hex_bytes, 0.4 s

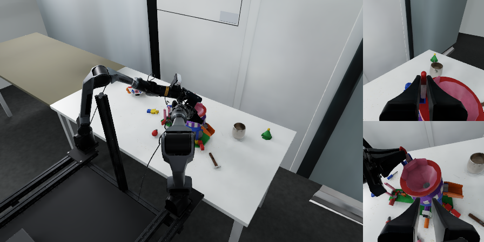R 52 709 925, 27 60 75, 81 28 -51, 16. L 61 709 1076, 97 25 8, 9 -2 -100, 8. Camera 948, 0 63 77, 100 -1 0

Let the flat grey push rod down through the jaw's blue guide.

800800800800800800D508087FE7F8800800800FFF
